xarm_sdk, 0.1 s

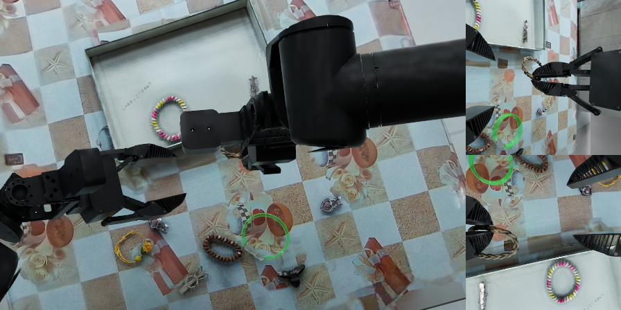R 386 -31 92, 2 18 -98, 99 -12 -1, 7. L 379 89 101, 0 -86 -51, -100 0 1, 55. Camera 196 48 1018, 21 -5 -98, -26 -97 0
right.set_servo_cartesian([385.5, -30.9, 92.0, -179.7, -10.2, 83.0])
right.set_gripper_position(60)
left.set_servo_cartesian([379.1, 88.7, 100.8, 179.4, -59.5, -89.2])
left.set_gripper_position(494)

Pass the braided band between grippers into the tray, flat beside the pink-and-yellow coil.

right.set_servo_cartesian([372.5, -22.8, 96.6, -179.8, -9.7, 86.9])
right.set_gripper_position(0)
left.set_servo_cartesian([379.3, 69.8, 101.1, 179.8, -59.3, -89.7])
left.set_gripper_position(506)
